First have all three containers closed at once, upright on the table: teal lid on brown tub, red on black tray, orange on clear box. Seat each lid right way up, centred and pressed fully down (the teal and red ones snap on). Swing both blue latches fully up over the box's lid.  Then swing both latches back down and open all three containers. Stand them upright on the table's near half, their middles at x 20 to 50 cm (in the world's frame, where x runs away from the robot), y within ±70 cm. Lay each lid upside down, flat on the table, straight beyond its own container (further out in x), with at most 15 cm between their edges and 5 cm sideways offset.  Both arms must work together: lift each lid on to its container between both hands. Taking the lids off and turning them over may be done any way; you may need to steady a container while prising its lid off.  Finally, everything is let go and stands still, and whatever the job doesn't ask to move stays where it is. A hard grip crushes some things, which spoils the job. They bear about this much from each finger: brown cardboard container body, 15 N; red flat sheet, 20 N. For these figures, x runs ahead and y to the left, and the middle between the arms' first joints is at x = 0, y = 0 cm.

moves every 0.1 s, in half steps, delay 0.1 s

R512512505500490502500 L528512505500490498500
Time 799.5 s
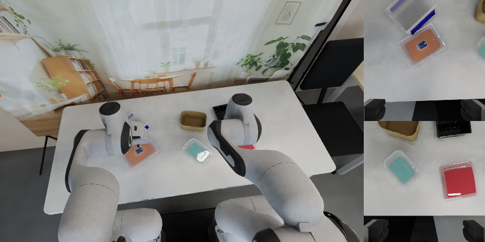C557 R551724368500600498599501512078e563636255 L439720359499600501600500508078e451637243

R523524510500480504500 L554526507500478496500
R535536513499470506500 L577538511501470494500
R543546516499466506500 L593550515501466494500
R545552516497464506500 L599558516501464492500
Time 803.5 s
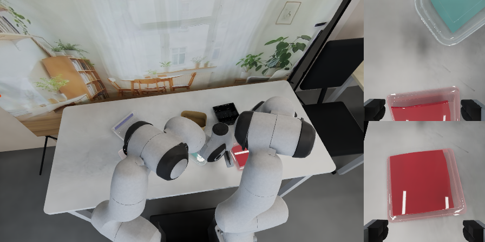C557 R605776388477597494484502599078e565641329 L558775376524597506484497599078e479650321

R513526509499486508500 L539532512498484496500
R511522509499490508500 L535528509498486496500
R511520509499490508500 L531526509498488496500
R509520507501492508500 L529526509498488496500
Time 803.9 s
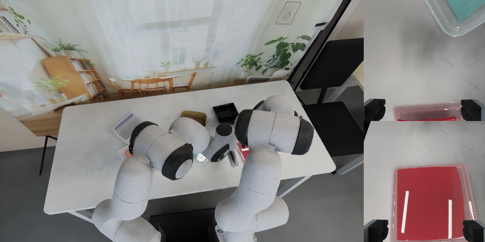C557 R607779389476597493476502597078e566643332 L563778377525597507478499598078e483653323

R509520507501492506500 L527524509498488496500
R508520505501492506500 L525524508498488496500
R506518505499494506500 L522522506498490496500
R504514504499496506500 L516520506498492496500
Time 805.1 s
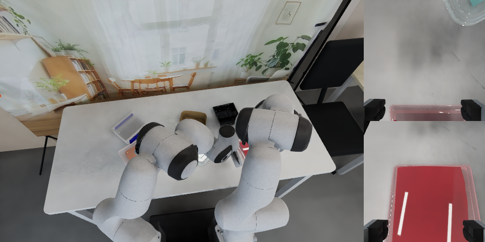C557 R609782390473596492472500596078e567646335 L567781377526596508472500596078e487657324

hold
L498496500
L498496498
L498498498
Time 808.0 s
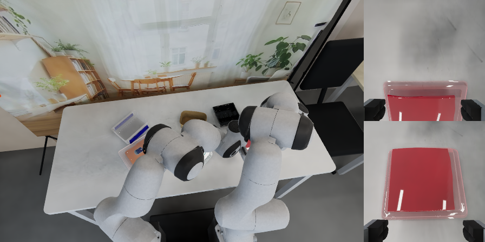C557 R619780397473596495474498596078e571649339 L579780383527596509472499596078e492662325

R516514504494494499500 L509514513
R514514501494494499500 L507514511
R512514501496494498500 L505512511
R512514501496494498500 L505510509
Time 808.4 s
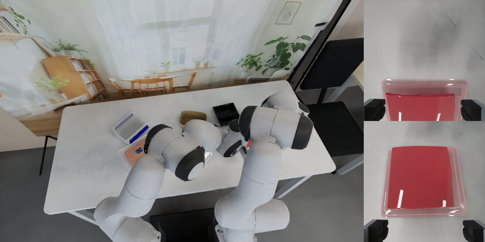C557 R620780397472596494474498596078e571650340 L580780384527596508472499596078e492663326

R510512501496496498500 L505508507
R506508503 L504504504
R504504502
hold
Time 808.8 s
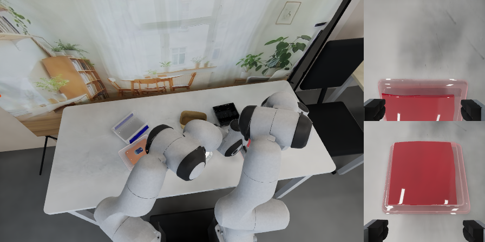C557 R622781397474596492472500596078e572651341 L581782385526596508471500596078e493665326

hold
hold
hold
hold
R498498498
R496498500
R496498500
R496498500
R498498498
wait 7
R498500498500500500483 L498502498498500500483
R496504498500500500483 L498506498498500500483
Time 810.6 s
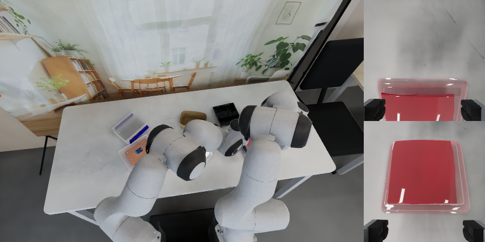C557 R622782397474596492472500596072e572652342 L581782385526596508471500596072e493665327

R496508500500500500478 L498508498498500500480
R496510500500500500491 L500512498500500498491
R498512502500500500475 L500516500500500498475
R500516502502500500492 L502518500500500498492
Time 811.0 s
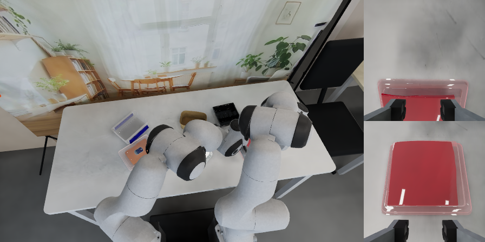C557 R621782397473596491472501596035e572651342 L581782385526596508471500596035e493665327

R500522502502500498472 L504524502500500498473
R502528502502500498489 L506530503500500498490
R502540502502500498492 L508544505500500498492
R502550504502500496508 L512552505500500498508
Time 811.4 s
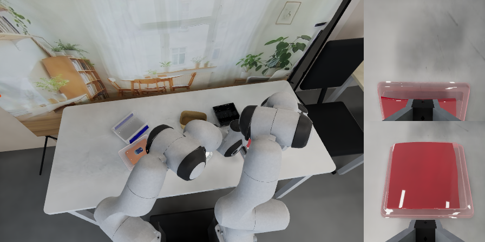C557 R620783396472596491472501596002e572652342 L580783385525597507471501596003e494666327

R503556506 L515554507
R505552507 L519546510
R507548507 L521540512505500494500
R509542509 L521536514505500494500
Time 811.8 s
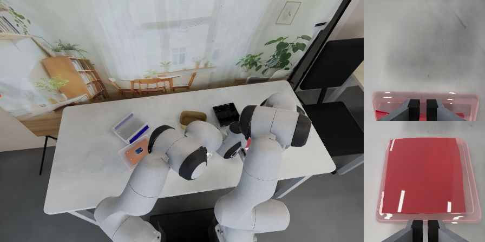C557 R619787396472596490472502596005e573653343 L579788384524597506471501596007e495668328

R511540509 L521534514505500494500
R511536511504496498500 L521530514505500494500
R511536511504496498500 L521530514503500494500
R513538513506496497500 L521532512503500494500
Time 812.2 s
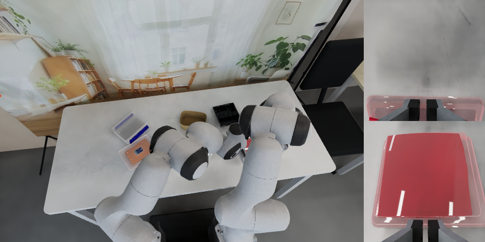C557 R619790395472596490473502596005e573655345 L580791384524597506471501596007e496670328

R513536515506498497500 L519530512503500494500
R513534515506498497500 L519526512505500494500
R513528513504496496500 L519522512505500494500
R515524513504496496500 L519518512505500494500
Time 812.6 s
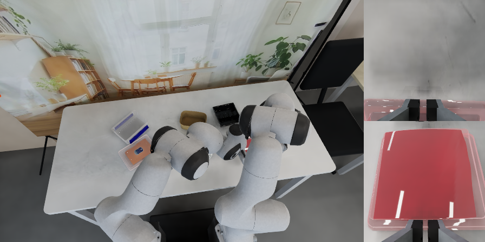C557 R618792395472596490473502596005e574656346 L580793384524597506471501596007e497671329

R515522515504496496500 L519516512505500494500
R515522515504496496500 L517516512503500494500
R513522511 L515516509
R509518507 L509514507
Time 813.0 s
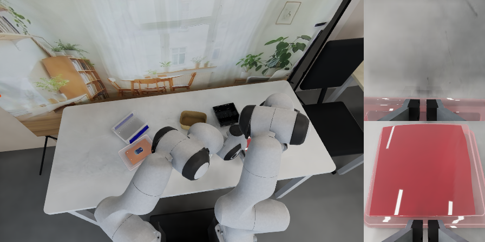C557 R619793396473596491472501596005e574657347 L581794385525597507471501596007e497673329

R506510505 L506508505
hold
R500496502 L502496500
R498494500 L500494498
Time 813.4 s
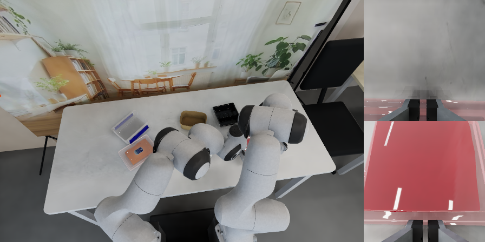C557 R621796397474596491471501596005e574659348 L582796386526596508470501595007e498675330

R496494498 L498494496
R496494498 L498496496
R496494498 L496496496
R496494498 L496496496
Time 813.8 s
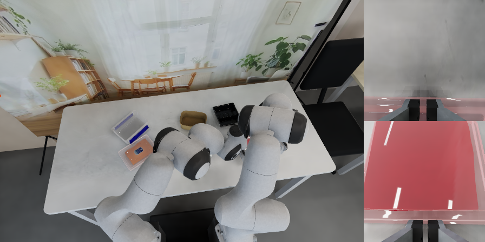C557 R621796397474596492471501596005e574659348 L583795386526596508471500596007e498675330

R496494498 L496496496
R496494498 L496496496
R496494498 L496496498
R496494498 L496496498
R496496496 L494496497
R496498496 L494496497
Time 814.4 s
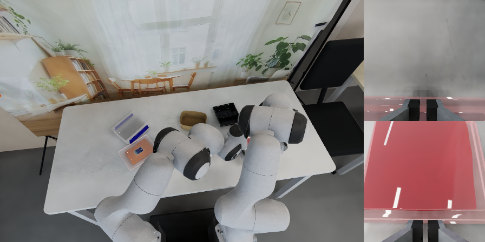C557 R621795397474596492471500596005e574659348 L583795386527596507471501596007e498675330

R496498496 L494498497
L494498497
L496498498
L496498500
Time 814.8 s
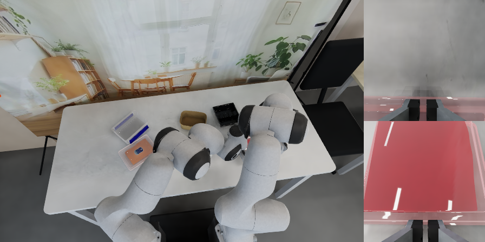C557 R620795397474596492471500596005e574658348 L583795386527596507471501596007e498675330

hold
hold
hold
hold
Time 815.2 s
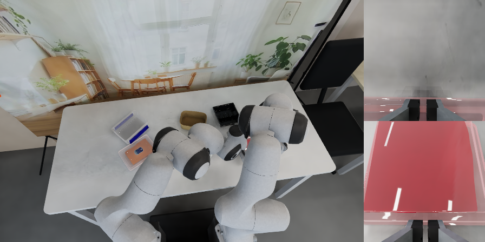C557 R620795397474596492471500596005e574658348 L582795386526596507471501596007e498674330

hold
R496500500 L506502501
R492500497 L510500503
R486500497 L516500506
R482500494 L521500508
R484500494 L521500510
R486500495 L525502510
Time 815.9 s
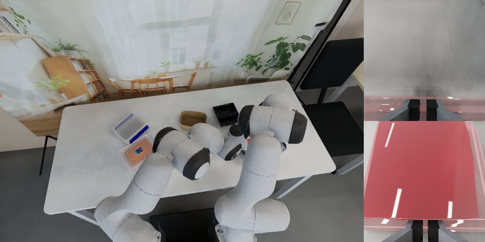C557 R618795396473596491471500596005e574658348 L583795385526596507471501596007e498674330

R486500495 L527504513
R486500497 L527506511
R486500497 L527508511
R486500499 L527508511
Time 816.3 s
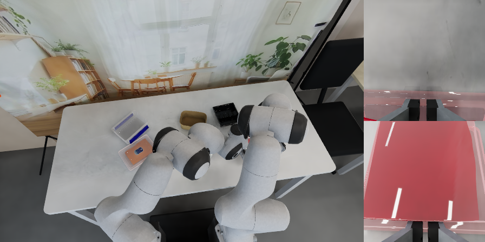C557 R618795396474596491470500596005e573657347 L583794385525597506471502596007e498674330

R486500499 L527508511
R486500499 L527508511
R486502499 L527508511
R486502499 L527508511
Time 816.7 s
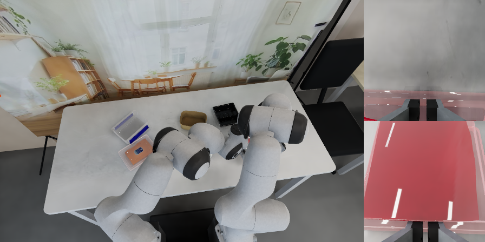C557 R618795396474596492470500596005e573657347 L583794385525597506471502596007e498674330

R484502496 L525506510
R484502496 L523506510
R482502496 L523506508
R482502496 L523506508
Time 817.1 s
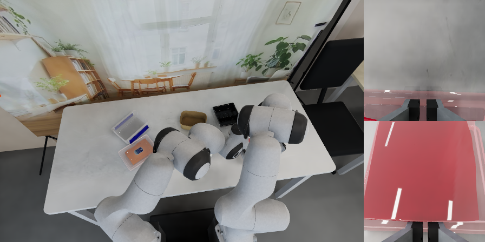C557 R618795396475597492471500596005e573657347 L584794386525597506471502596007e498675330

R482484496 L521486508
R480464494 L520468506
R480448494 L518448504
R481436490 L516430502
R479450488495500506500 L514436499
R477468486493498505500 L510450497
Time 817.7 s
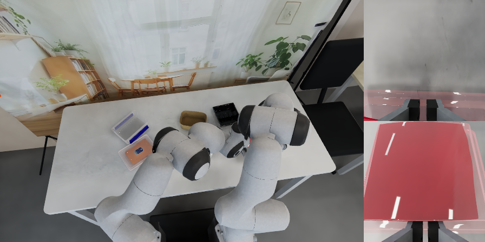C557 R619790397476597494472499596005e572654344 L584791386525597506471502596007e498673329

R475486484493498507500 L509468495
R476498482491498507500 L509480493
R475502484491498507500 L511484495
R477502486491498507500 L511482495
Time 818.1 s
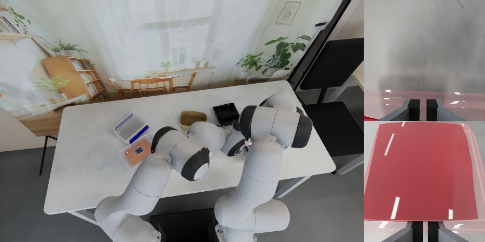C557 R619786397476597496472497596005e572651341 L584787387525597506471502596007e497671328

R477500488491498505500 L512482497504500496500
R477500488491498505500 L512482497504500496500
R481468492491498505500 L516450502504500496500
R484436494491498505500 L520420506504500496500
R475408512491498507500 L510392521504500496500
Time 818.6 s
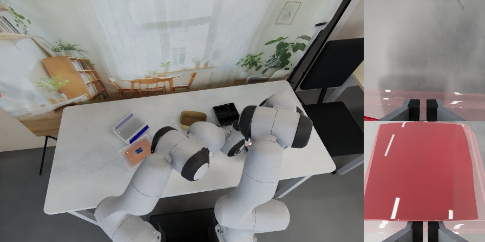C557 R619785397476597495472498596005e572650340 L584786387525597506471502596007e496670328

R463392527493498507500 L499374536504502496500
R449416547493500507500 L484398559504502496500
R438446562493500507500 L473428576504502496500
R435476566491498505500 L470460582504502496500
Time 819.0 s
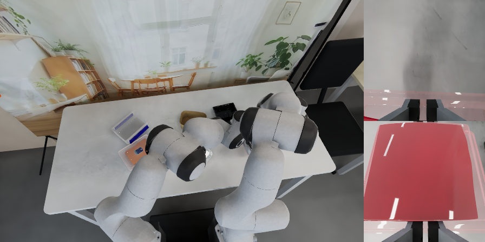C557 R617771402476597497473497596005e570645335 L582773392524597506471501596007e493664326

R437498572489498505500 L472482586503502494500
R440508577487498505500 L475490588503502494500
R446516579487500505500 L481494589503502494500
R450520584488500503500 L483496593503502494500
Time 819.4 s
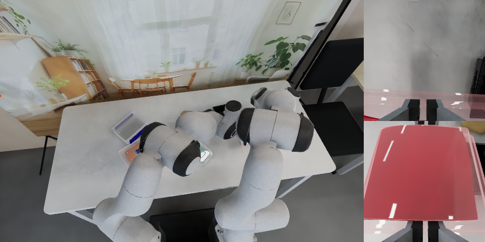C557 R608767413475597497473496596005e568646336 L574769404524597506472501596007e488663329

R450522586488500503500 L485498597503502494500
R451522588490500503500 L487500597503502494500
R451520590490500503500 L484500599503502494500
R451520592490500503500 L484500601503502494500
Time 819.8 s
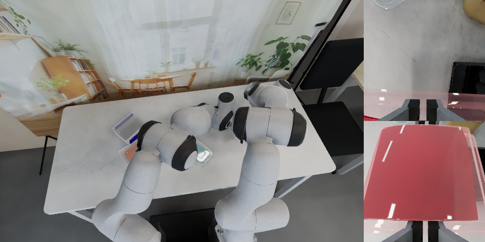C557 R602767425475597497474496597005e566650341 L567769416524597506473501596007e486667334

R451520590489500505500 L486500599503502494500
R449522592489500505500 L484500601503502494500
R449522594490500503500 L484502601503500494500
R449522594492500503500 L484502599503500494500
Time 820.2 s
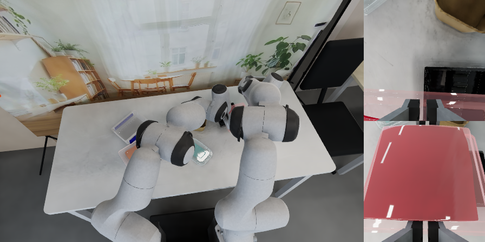C557 R596767437475597497475497597005e565655346 L561769428524597505474501597007e484672339

R449528592492500503500 L484508599503500494500
R454534586492500503500 L487514593503500494500
R459538576492500503500 L494516584503500494500
R469534555492498503500 L504514561503500494500
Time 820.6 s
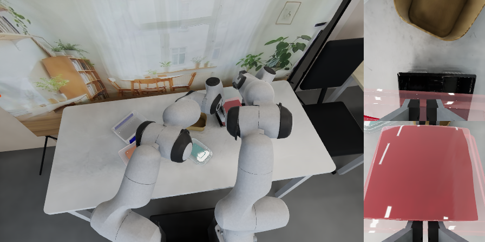C557 R589767449475597497476497597005e564661352 L555770440524597505475501597007e482679344

R478544538492498503500 L514522544505500494500
R484548523492498503500 L519528528505500494500
R486552517492498503500 L522530520505500494500
R485550513491500505500 L520528518505500494500
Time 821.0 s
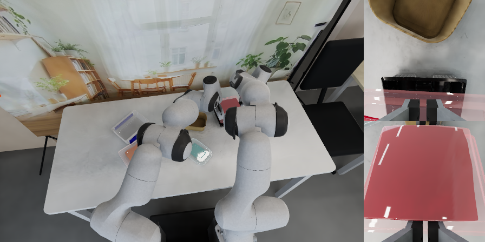C557 R588770453475597496476497597005e564666355 L553773445525597505475502597007e482685346

R485544513493500505500 L520522518505498494500
R487538513493500505500 L518514518505498494500
R491532513495500506500 L516510518507498495500
R493530513495500506500 L515506515507498495500
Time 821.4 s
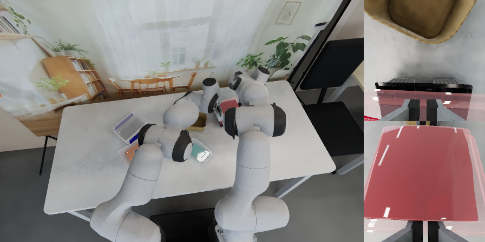C557 R588775454475597495475499597005e564669357 L553778445525597504476503597007e482688347

R493530513495500506500 L513506515507498495500
R495530514495500506500 L513508515507498495500
R497530514 L511510515507498495500
R497526514 L511508515507498495500
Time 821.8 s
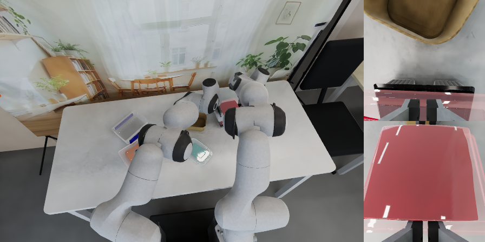C557 R588777454475597494475499597005e564670358 L553779445525597503476503597007e482689347

R497522514 L511504515507498495500
R497520514 L511502515506498497500
R497518514 L511500515508498497500
R497516512 L509502513506500497500
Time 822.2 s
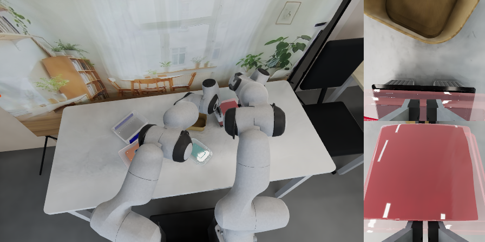C557 R588778454475597494476500597005e565671358 L553779445525597504475503597007e482689347

R495512510 L509502511506500497500
R495508510 L509502511
R493506507 L507502509
R493504505 L507500507
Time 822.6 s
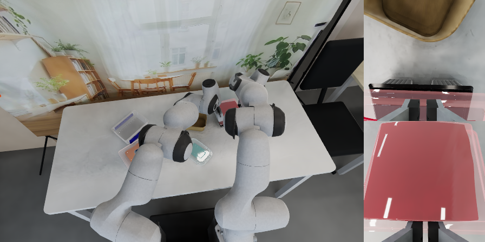C557 R588779455474596494476500597005e565672359 L553779446526596505475502597007e482689348

R493504505 L507500507
R493504505 L507500507
R496508502 L508502503
R496510500 L510506501
R496514496 L510510499
R499516494 L512512497
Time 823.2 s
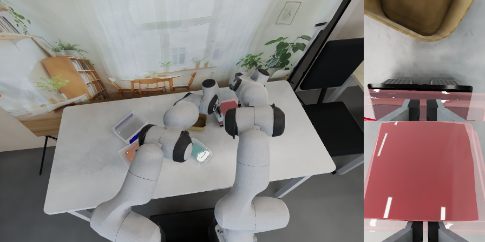C557 R588780455474596493476500597005e565673359 L553780446526596505476501597007e482690348

R499516492 L513512495
R501516492 L513512493
R499518492 L513512493
R499520492 L511514493
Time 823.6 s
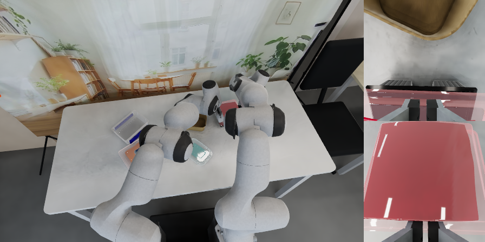C557 R589781454474596493476501597005e566674360 L554781446526596505476501597007e483691348

R497522494 L511516495
R497524494 L509516495
R494524495 L508516497
R494526497 L508516499
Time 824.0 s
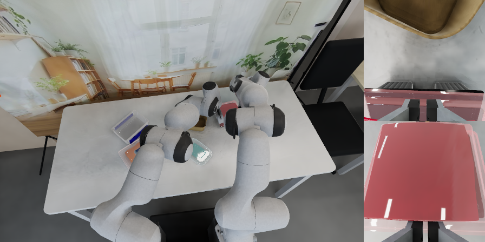C557 R589783453473596492477502597005e566674360 L554783445526596505476501597007e483691348

R496520500 L508512499
R496516500 L508508499
R502510502 L502502498
R508506503 L496500498
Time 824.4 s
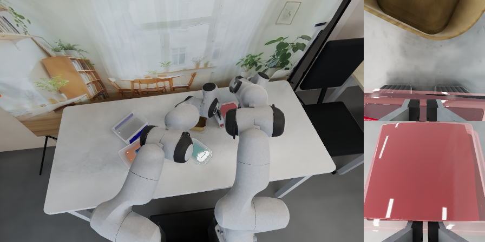C557 R589785453473596492477502597005e566675360 L554785445526596505476501597007e483692348

R512506505 L492498495
R518504506 L487498493
R521504508 L479498490
R525504508 L475496488
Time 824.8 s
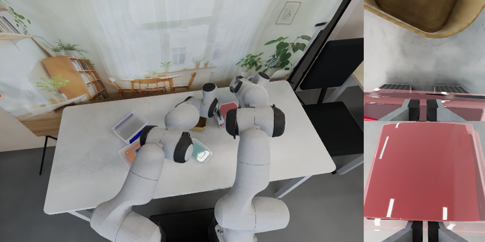C557 R589785453473596492477502597005e566675360 L554785445527596506476501597007e483692348

R523504508 L473496487
R524504506 L473494487
R524504506 L473494487
R524504504 L473494487
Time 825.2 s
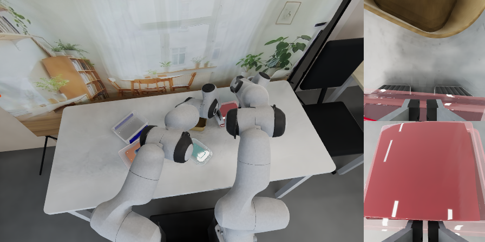C557 R590785454472596492478501597005e567676360 L554785446528596507475500597007e483692348

R524504504 L475494488
R522504504 L475494488
R520504504 L477496486
R514502503 L481504484
